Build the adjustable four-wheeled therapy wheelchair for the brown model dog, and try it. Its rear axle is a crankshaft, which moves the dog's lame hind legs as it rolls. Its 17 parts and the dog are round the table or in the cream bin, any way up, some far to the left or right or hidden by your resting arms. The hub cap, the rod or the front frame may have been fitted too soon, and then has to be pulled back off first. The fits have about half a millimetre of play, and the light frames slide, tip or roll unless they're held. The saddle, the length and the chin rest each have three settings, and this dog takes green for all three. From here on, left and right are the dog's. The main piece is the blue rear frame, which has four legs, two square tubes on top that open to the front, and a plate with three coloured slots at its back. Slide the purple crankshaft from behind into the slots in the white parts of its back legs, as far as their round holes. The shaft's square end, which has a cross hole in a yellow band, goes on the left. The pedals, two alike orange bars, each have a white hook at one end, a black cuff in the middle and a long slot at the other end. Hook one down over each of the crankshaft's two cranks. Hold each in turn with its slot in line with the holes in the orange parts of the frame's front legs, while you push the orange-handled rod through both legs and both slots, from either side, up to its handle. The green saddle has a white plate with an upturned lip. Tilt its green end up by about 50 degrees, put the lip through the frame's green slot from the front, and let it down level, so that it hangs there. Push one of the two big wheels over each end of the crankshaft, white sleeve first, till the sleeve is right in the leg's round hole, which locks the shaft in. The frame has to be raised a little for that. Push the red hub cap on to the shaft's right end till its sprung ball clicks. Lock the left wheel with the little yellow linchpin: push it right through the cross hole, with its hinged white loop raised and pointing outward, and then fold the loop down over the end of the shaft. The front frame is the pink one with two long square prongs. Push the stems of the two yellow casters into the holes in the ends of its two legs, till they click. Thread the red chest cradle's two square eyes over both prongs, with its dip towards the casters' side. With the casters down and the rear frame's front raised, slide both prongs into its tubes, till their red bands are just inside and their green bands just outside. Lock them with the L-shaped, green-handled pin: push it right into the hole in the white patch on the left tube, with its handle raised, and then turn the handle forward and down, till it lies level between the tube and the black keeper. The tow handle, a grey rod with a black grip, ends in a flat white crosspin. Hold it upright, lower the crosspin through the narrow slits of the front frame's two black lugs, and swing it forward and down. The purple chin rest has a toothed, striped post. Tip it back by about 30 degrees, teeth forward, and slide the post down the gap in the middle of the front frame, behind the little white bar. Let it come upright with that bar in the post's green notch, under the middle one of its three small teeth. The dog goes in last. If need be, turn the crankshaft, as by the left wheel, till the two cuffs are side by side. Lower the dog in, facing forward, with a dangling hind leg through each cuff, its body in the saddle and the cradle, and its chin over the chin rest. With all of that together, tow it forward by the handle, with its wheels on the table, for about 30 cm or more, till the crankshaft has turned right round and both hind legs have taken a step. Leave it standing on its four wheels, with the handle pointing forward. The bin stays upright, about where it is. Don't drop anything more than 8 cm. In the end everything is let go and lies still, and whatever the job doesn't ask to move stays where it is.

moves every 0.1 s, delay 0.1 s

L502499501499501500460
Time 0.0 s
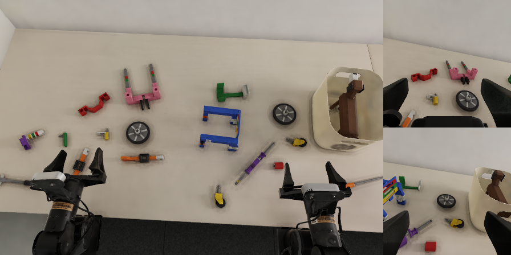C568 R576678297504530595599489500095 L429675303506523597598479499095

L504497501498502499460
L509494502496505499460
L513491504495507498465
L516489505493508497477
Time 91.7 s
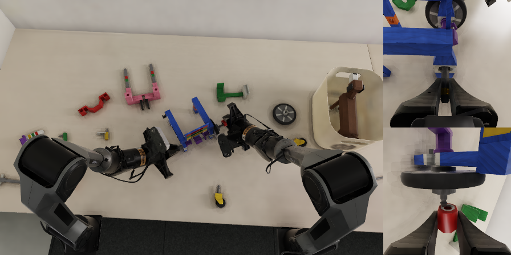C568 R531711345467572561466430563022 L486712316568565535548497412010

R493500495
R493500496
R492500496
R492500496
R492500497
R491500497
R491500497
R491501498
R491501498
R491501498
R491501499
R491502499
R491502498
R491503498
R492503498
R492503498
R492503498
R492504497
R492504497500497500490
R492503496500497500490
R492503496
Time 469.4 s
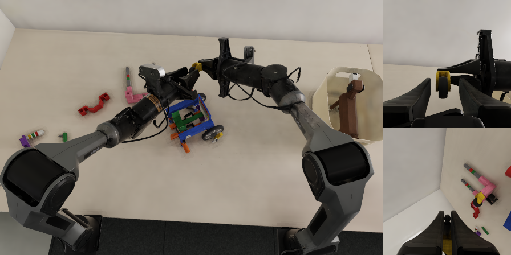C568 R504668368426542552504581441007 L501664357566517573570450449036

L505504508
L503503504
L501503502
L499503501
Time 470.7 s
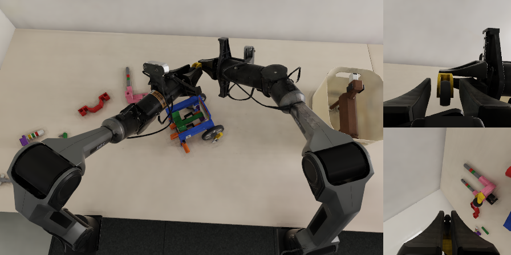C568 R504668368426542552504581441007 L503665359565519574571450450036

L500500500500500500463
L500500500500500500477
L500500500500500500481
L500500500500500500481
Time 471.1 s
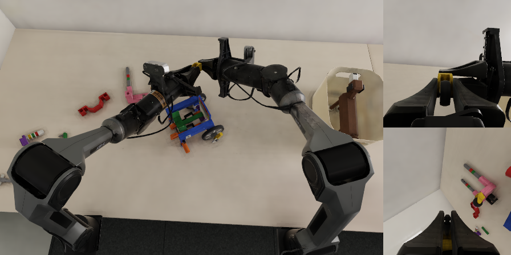C568 R504668368426542552504581441007 L503665359565519574571450450019

L500500500500500500481
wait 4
R500500500500500500514
R500499500500500500509
R500500500500500500506
hold
hold
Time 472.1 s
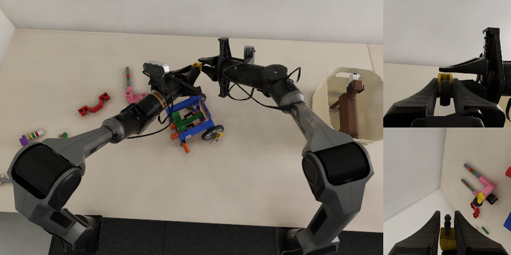C568 R504667368426542552504581441016 L503665359565519574571450450019

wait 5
R502499499
R504498498
R507496495
R510496492
R516495488 L495505506498498503490
R520494485499499498500 L489511512495496506490
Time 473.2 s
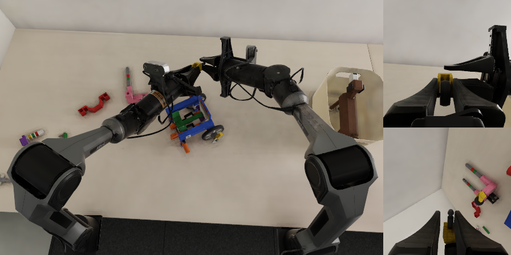C568 R506665366426541553503581442016 L503665359565519574571450451019

R526496475504495490500 L476522523489491513490
R530500466508491481500 L463530532484487518490
R536506458513487472500 L450536532479485522490
R540510454516485467500 L442539529476484523490
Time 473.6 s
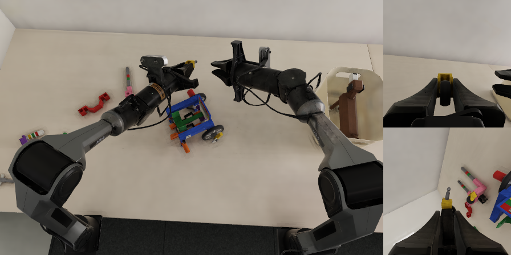C568 R516662357430548553520584450016 L494672367551540576583456467019

R543513452516484464500 L439536520475484521490
R530512467510489474500 L455525510482490515490
R532513468510489474500 L455523504480491514490
R537515464511488470500 L451522498476490514490
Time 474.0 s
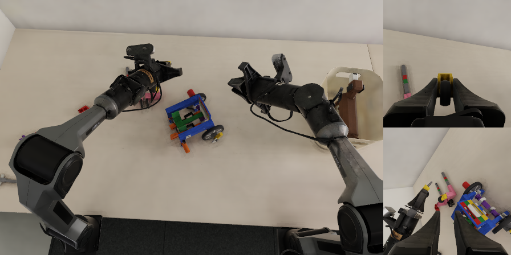C568 R527665345440561552552579468016 L479680372531565569594468488019

R546517457513485464500 L439522494472487516490
R551518457513485461500 L434519484469487517490
R553518458513485461500 L435515477468487515490
R554519460512485461500 L442511471470489513490
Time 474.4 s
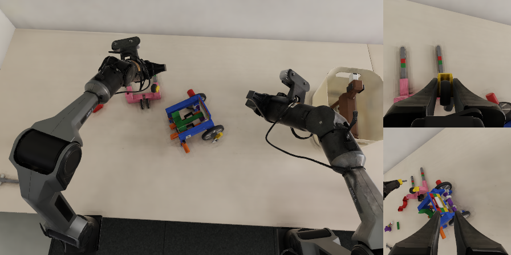C568 R542669330458573554583555490016 L461685369510587548598484510019

R554518461511485460500 L448509469471490511490
R549515467509487463500 L466513477481494507490
R545513472508489467500 L481518487489498504490
R535510480506492475500 L492517495496500502490
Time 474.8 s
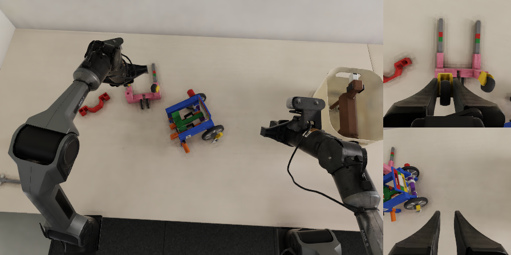C568 R559674318479579557598519510016 L449687363498596527598496521019

R526508486504494481500 L495516497
R516505493502497489500 L496511497
R510504498501499494500 L496507498
R506503500501500497500 L496505498
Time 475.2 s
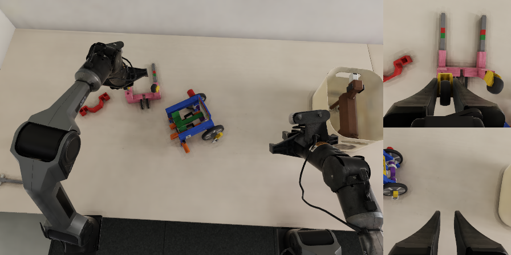C568 R565675314487580559599504516016 L449690363498597526598496520019

R504503501 L496504498
R504503501 L496504497
R504503501 L496505497
R503503500 L496504498
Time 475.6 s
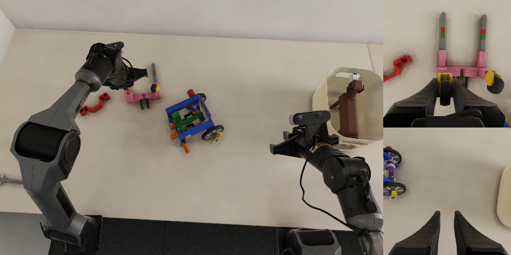C568 R566675314488579559599503516016 L449690362498597525598497520019

R502502500 L497502499
L498500500
hold
hold
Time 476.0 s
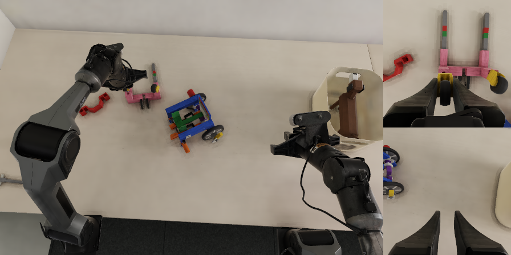C568 R566675314489579560599502516016 L448691362498597525598497521019

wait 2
R500492502503497497500
R501483503506494494500
R502463504514487487500
R502444506521481481500
R503431502526479475500
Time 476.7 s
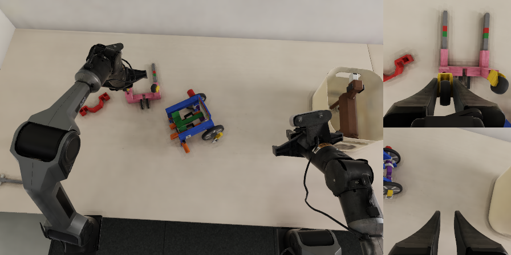C568 R567667316490573567596489526016 L448691362498597525598497520019

R503427498527479472500
R496426498526480474500
R488426500525480477500
R470442514517482492500
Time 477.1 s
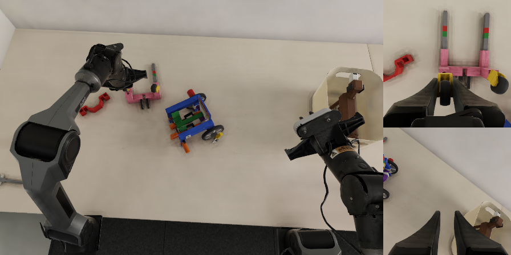C568 R568644318492555583579453539016 L448691362498597525598497520019

R453456527510483506500
R440476535500487519500
R436496540492490525500
R434510538486494527500
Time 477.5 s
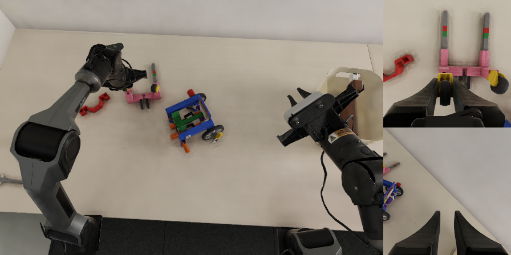C568 R552635328473548583577458549016 L448691362498597525598497520019

R434516535483496528500
R433522530481498527500
R433523526481499526500
R432525521480500524500
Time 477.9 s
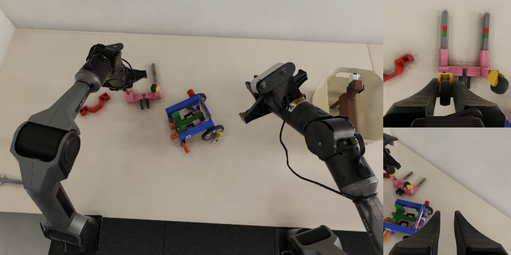C568 R530645338456555571582492557016 L448691362498597525598497520019

R432527518480501523500
R431528513480502522500
R431527510481503522500
R429524505483504522500
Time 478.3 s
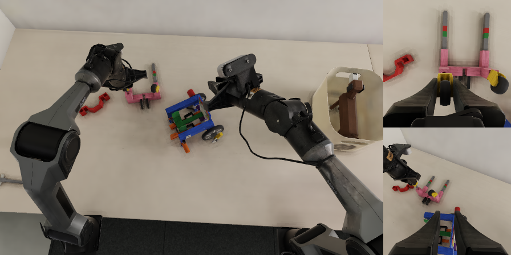C568 R508657343445558559582523553016 L448691362498597525598497520019

R428522502484505523500
R426517498487507524500
R425514495488509525500
R426513491489514526500
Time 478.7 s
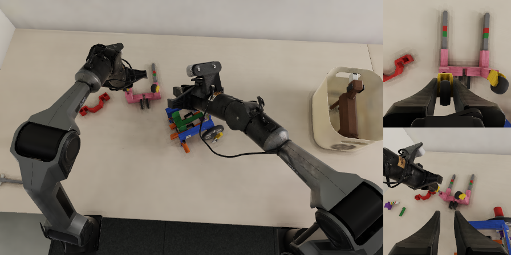C568 R484665342435553555576550542016 L448691362498597525598497520019

R428515489489518526500
R436525484490525523500
R444534480490529520500
R458546488494529512500
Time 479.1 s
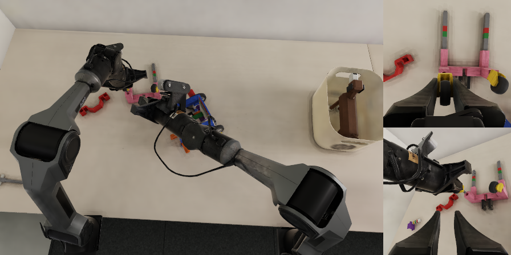C568 R461674338438543565568571517016 L448691362498597525598497520019

R467554497498527505500
R474552519504519500500
R477548535509513497500
R481541540511507496500
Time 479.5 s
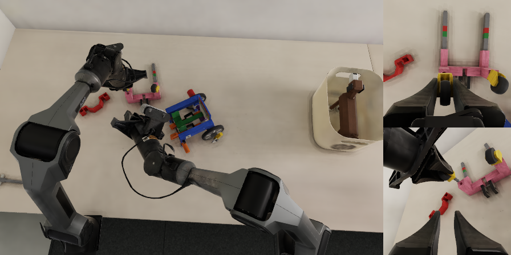C568 R451694341455541579570571502016 L448691362498597525598497520019

R485535538511504496500
R490524528509502498500
R492515520507500499500
R494505511504500500500
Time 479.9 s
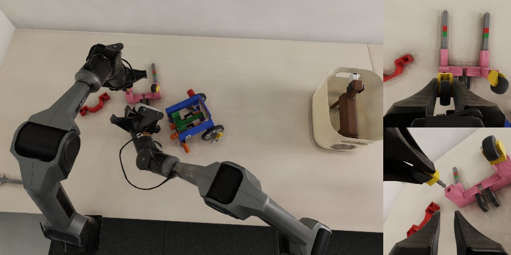C568 R449706352460536585574567506016 L448691362498597525598497520019

R495498505
R496495502
R496495501
R496496500
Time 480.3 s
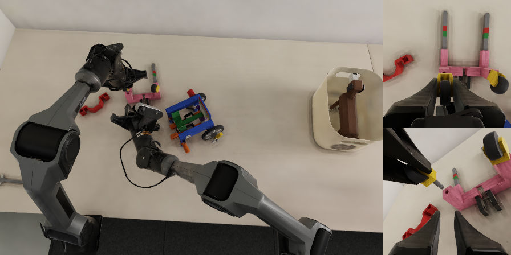C568 R448706353460535585574567507016 L448691362498597525598497520019

R497496500
R498497500
R498499499
R498499499
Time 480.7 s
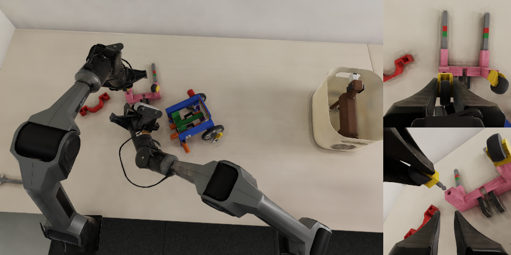C568 R448705353460534585574567508016 L448691362498597525598497520019

hold
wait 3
L499503501500501501490
L499505501500502502490
L499505501
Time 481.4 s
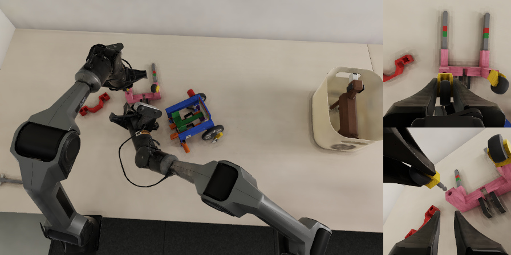C568 R448705353460534585574567508016 L448691362497597525598498520019

L500505501
L501504501
L501504501
L501504501
L501504501
L501503501
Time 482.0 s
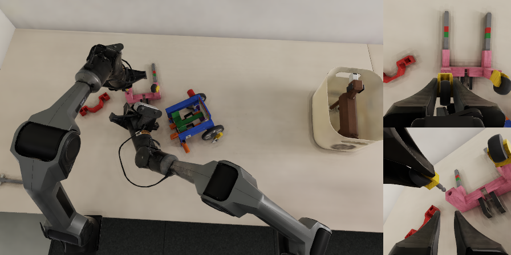C568 R448705353460534585574567508016 L447691362496597525598499519019

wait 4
L501500499
L502501499498501500490
hold
hold
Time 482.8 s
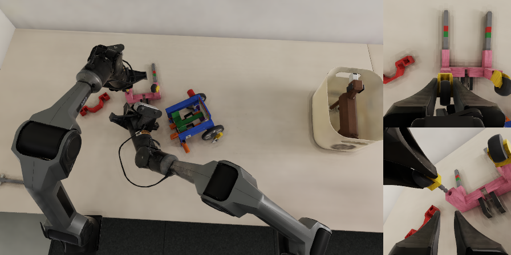C568 R448705353460534585574567508016 L447693362496597524598500518019

L501497500
L501496501
L501496501
L501498500
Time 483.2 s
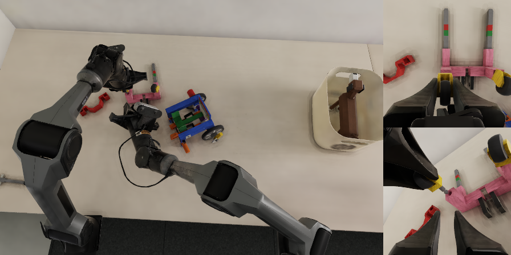C568 R448705353460534585574567508016 L447692362496597524598500518019

hold
hold
hold
L501500500500499499490
L502499500
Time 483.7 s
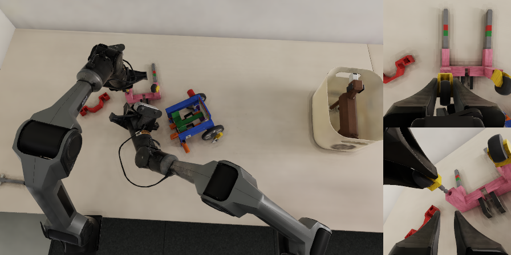C568 R448705353460534585574567508016 L448692362496597523598500518019

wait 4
L500501501
L500503501
L500505501500500499490
L500506501
L500508501
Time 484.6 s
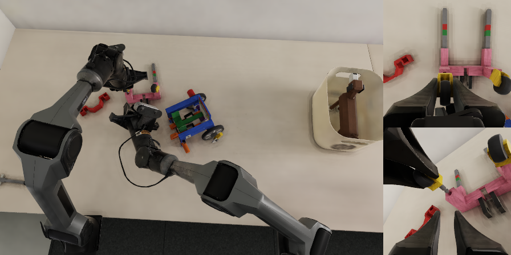C568 R448705353460534585574567508016 L448692362497597523598499518019

L499509501
L499510500
L499511499
L499511499
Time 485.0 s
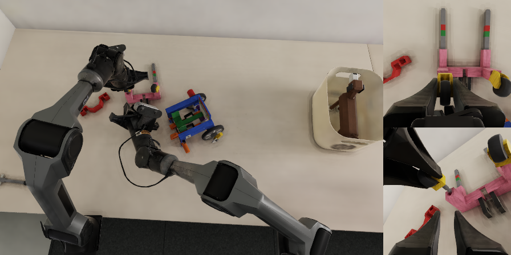C568 R448705353460534585574567508016 L449693363497597524598498518019

L498512499
L500500500
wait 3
L498501500
L498500499
L497499499
L497498499500499500490
L498498499
L498499499
